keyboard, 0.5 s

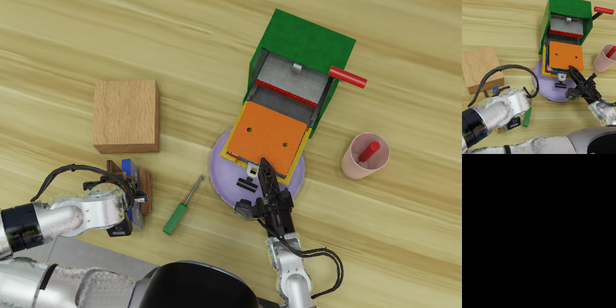R 60 847 211, -22 2 98, -2 100 -3, 3. L -191 837 174, -4 91 40, 100 0 9, 23. Camera 978, 0 97 26, 100 0 0

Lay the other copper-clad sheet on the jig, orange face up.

R> d2 f6 w2 x3
